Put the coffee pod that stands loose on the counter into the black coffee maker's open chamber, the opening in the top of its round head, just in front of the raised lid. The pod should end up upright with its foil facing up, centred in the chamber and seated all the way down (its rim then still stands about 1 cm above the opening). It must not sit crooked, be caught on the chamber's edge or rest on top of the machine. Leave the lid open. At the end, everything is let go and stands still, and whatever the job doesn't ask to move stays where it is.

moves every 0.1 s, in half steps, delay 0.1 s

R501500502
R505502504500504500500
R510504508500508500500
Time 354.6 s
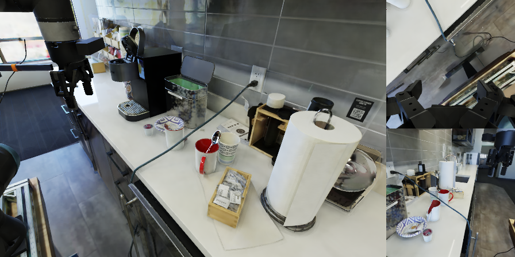C532 R423561376500600501499501400085

R516508514502514499500
R522512519501520497500
R529516526502526496500
R535522532502532496500
R539528539503538498500
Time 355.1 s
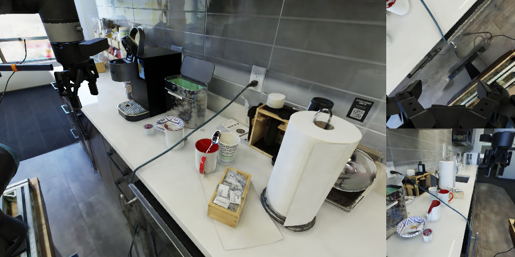C532 R426562378501600502489502401085

R544532546505542497500
R547538551505548497500
R550542558507552496500
R553546563507556496500
R553550568508560497500
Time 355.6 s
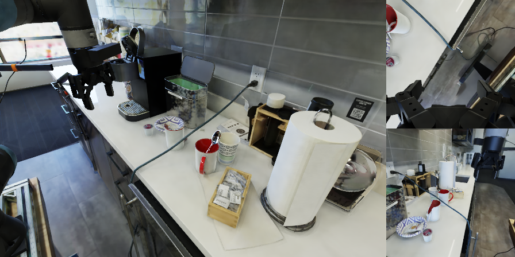C532 R433566385505600504466505406085

R552554573511564498500
R553558578511566498500
R551562582513570499500
R549564587513572499500
R546568589514574500500
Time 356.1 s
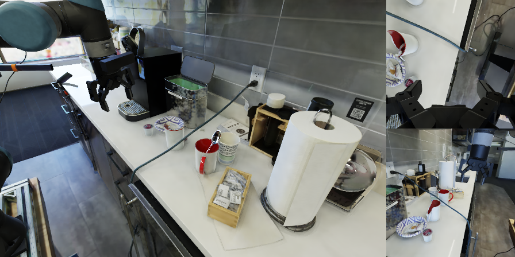C532 R442574397509599507436511424085

R541570593516574499500
R538574595517574501500
R534576597518576502500
R530578597519576504500
R524580596519576504500
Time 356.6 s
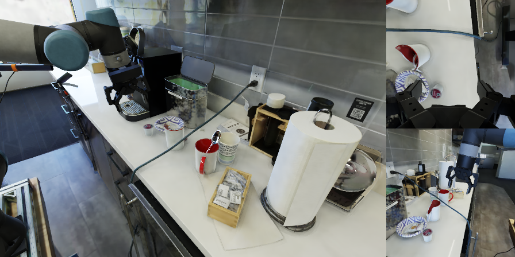C532 R449583411513598512412517455085

R520580597520574506500
R514582596520574506500
R509582594522572507500
R504580590523570509500
R500580588521568510500
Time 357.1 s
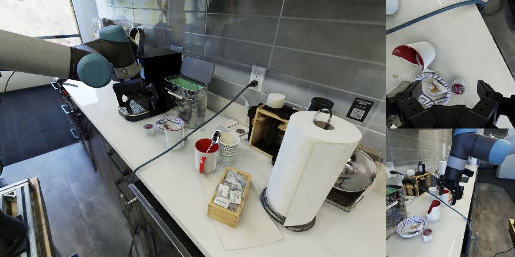C532 R452594425517597517402518494085

R495578584521566510500
R493576581521562510500
R490572576519558511500
R486570571519556511500
R485566565519552511500
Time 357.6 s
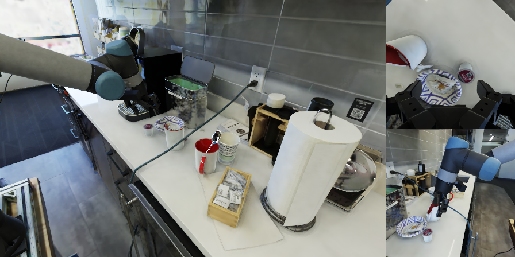C532 R452605438519596522405512529085

R483562559516548511500
R483558551515542509500
R482552545514538510500
R483546540511532510500
R485540531510526508500
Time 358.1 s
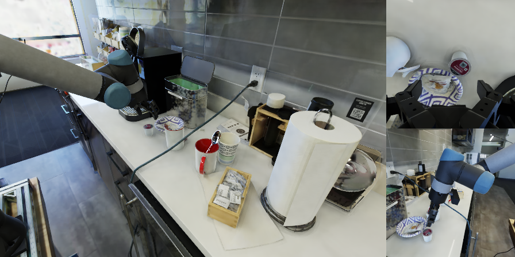C532 R451612446520594526414504551085

R485532524507520507500
R488526518506514506500
R489520509502510503500
R492514505501506502500
R494512502
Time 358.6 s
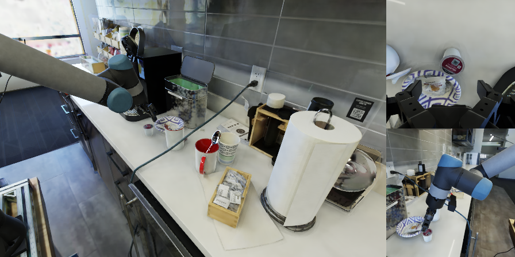C532 R450615450520594528419500558085

R494510499
R494510499
R494508499
R496506498
R497504499
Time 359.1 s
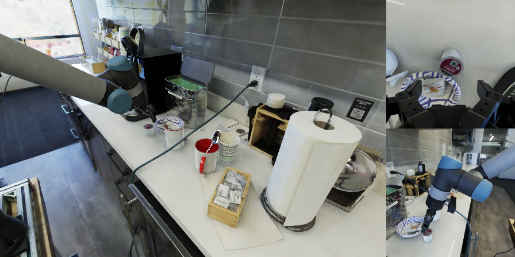C532 R449616450520594528419500559085

hold
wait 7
R501508502
R501520502
R501530502
R500540500
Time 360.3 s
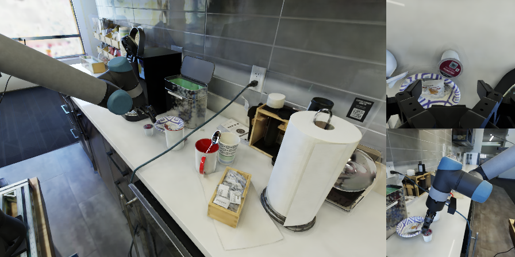C532 R449618450520594528419500559085

R498546501
R498548501
R498544501499500503495
R497540499499500503495
R497532499498500501488
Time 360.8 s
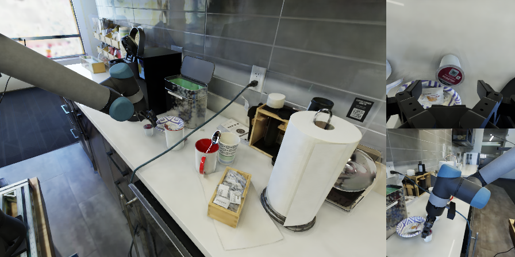C532 R449624450520594528419500559085

R499526498500500500488
R499518498500500500485
R499514498500500500487
R499510498500500500460
R499506498500500500460
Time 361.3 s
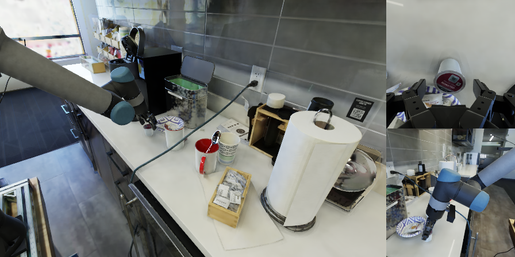C532 R449627450520594528419500559069

R499504498500500500460
R499504498500500500460
R499504498500500500460
R499502498500500500460
R499502498498500501460
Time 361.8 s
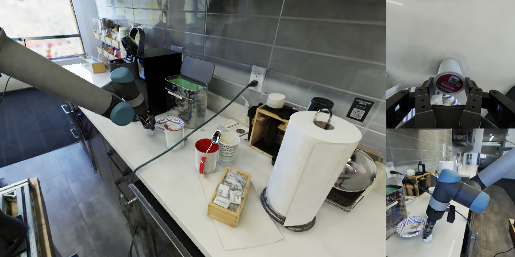C532 R449627450520594528419500559046

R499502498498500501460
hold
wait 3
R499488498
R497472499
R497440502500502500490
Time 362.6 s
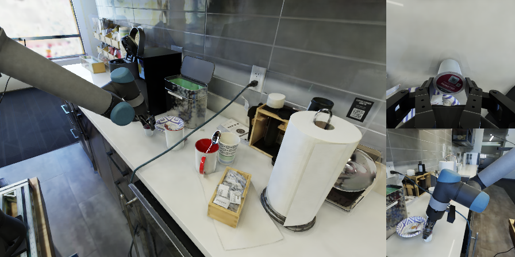C532 R449627450520594527419500559046

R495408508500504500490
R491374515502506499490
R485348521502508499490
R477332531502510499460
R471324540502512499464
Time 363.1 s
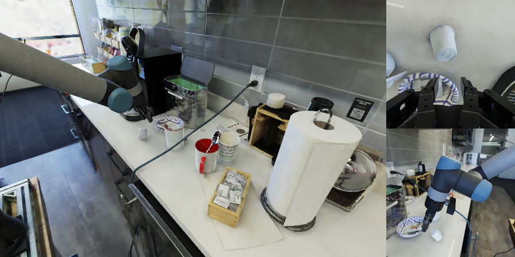C532 R447612451520594527421500561030

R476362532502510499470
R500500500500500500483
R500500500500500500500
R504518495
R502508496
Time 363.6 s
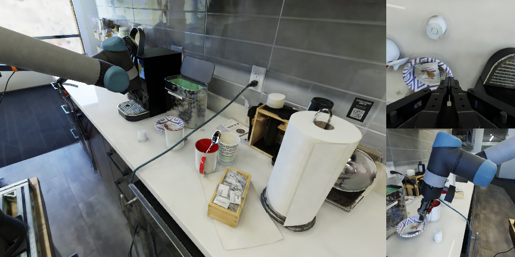C532 R445602454521594526422500563001

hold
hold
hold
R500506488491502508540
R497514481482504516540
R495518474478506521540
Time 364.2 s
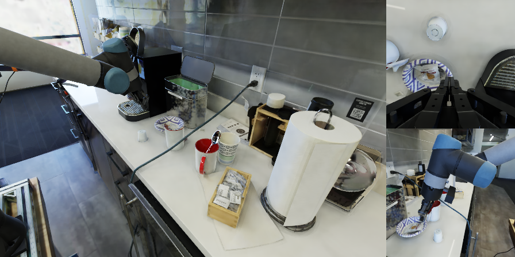C532 R445603453519595524422500563001

R495524470472508527540
R494526466469508530540
R495526467471508528540
R494526466469508530540
R494528466467508531540
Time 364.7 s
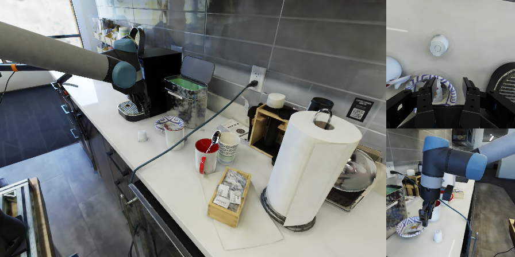C532 R444607449507599511424498565044

R495526467469508530538
R495528467469508530527
R494528468469508530513
R494526468469508530505
R495526470471508528500
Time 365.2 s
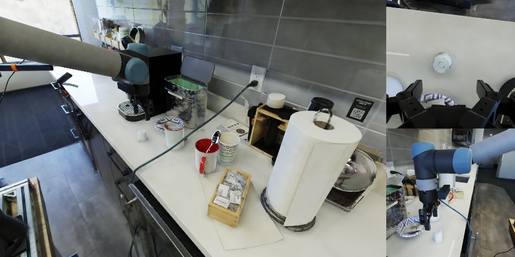C532 R443612444490599493427497569085

R495526474471508526500
R496524476473508525500
R498522478476506522500
R499516484482504516500
R499514487484504515500
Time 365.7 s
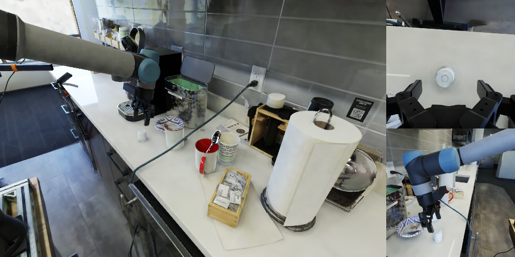C532 R442616440476595480430498572085

R500514488485504514500
R501514490484504513500
R501514490484504513500
R501514490486504511500
R502514492488504510500
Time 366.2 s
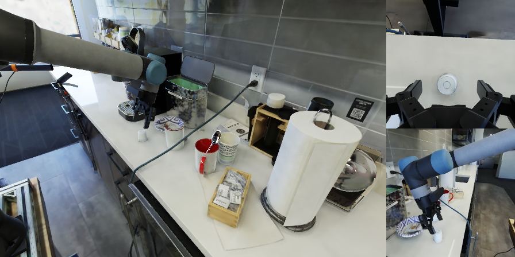C532 R441618438469591473432498573085

R500512493488504510500
R501508494491502508500
R502508496493502507500
R502506496493502507500
R502508496493502507500
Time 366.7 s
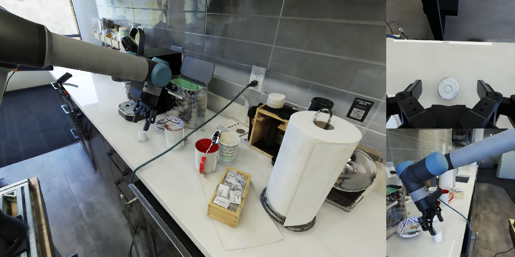C532 R441620437464588469432499574085

R502508496493502507500
R503506498494502506500
R502506499494502506500
R502506499493502504500
R502506499493502504500
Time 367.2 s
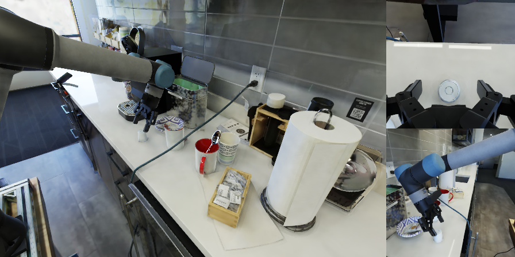C532 R441621436461586466433499574085

R502506499493502504500
R502506499493502504500
R502506499494502506500
R502506499494502506500
R503506501494502506500
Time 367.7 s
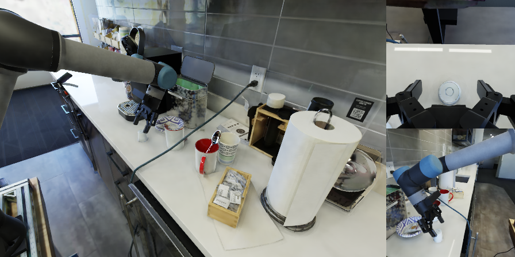C532 R441623436458583464434499575085

R503506501495502503500
R503504501
hold
hold
hold
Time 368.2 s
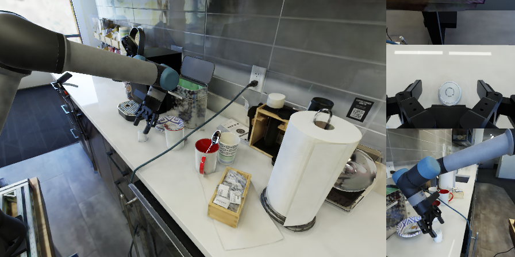C532 R441623436457582462434500575085

hold
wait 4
R501510502
R502520503
R504530502
R504536502
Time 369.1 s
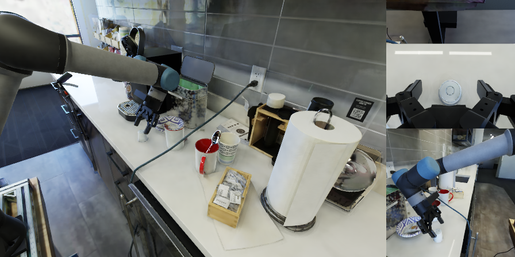C532 R441624436457582462434500575085

R502542503
R501544502
R501540502499500503495
R500538500499500503495
R499530498499500503489
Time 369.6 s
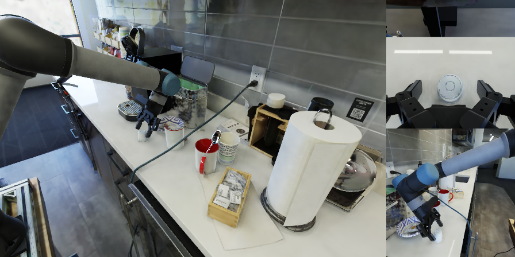C532 R442630437457582462434500575085

R499524498501500502489
R497518499500500500485
R497512499500500500487
R496510498500500500460
R496506498500500500460
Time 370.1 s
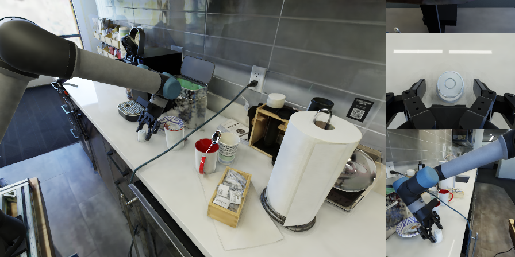C532 R442633437457582463434500576069

R496506498500500500460
R496504498498500501460
R497502499498500501460
R497502499500500500460
R499502498500500500462
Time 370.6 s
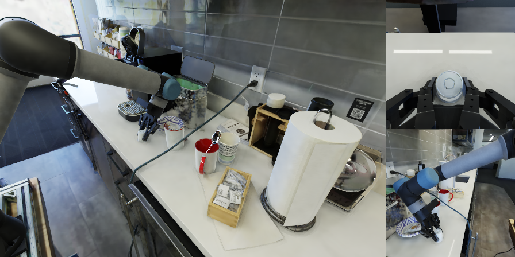C532 R442633437457582462435500576038

R500502500500500500462
R500502500500500500462
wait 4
R498496501
R498490501
R498486501511500488490
R500482500523500476490
R500480500532500465490
R501478502538500456490
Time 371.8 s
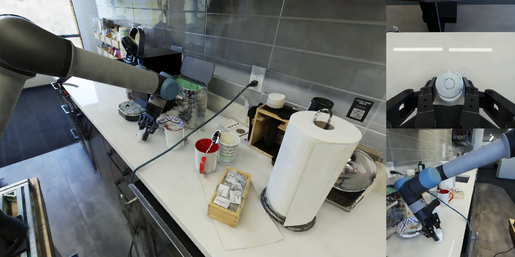C532 R442632437461586467435500576038

R500476500542500454490
R498476501542500451490
R497476499542500451490
R496476498544500450490
R493476497544500450490
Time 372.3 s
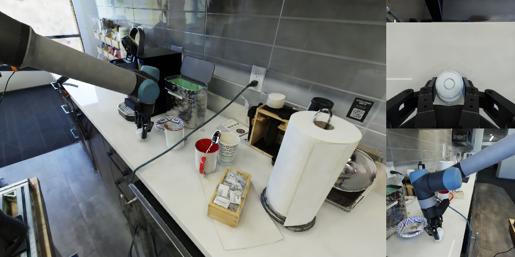C532 R442630437484598486435500576037

R493476497544500450490
R491478497544500450490
R490480495544500450490
R487484494544500450490
R487486494542498451490
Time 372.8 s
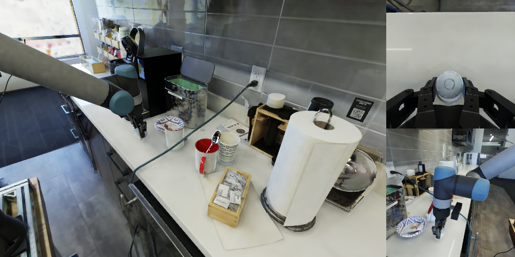C532 R441628436510599509435500576037

R487488494542498451490
R487492494542498451490
R487494494544500450490
R487496494542500451490
R490496495533500462490
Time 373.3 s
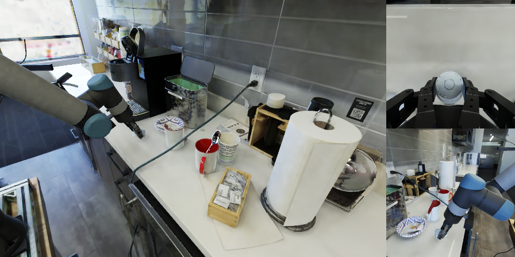C532 R439628435534589530435499576037

R490498495531500463490
R491502497528500465490
R492502498525500469490
R494504499525500469490
R494504499526500471490
